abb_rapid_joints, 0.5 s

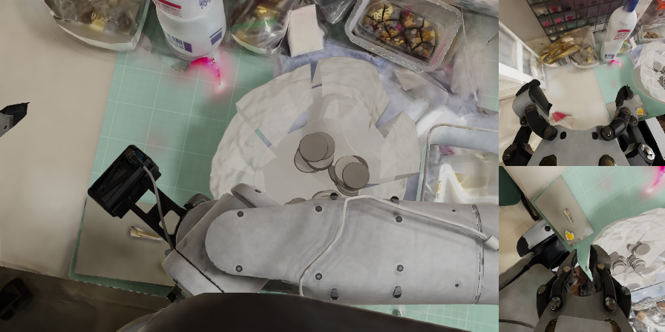R joints -12 -81 -10 -106 -19 41 69, 259 100 126, 14 24 -96, 87 -50 0, 22. L joints 109 -80 -123 -133 51 -29 -60, 360 351 233, 80 -20 -56, -25 -97 0, 120. Camera 184 22 1030, 17 3 -98, 19 -98 0
T_ROB_R: MoveAbsJ [-12.2,-81.0,-9.9,-105.9,-19.1,40.6,68.7], vmax, fine, tool0;
T_ROB_R: g_MoveTo 21.9;
T_ROB_L: MoveAbsJ [108.8,-79.8,-122.7,-133.5,51.1,-28.9,-60.2], vmax, fine, tool0;
T_ROB_L: g_MoveTo 120.2;

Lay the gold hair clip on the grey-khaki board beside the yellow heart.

Stop;
